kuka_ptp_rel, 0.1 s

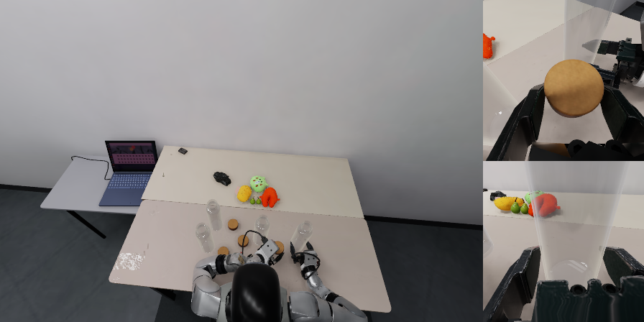R joints 14 -72 42 -12 44 -41 -24, 263 -201 49, 96 24 -15, 24 -97 0, 62. L joints -40 19 -57 -37 -69 47 52, 216 -99 99, 57 -70 -42, -77 -64 1, 48. Camera -86 37 1017, 64 3 -77, 6 -100 0

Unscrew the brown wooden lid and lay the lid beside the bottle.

R: GRIP(21.4)
L: PTP_REL {A1 0.77, A2 -0.01, A3 -1.58, A4 2.12, A5 2.85, A6 -2.18, A7 -2.06}
L: GRIP(6.8)
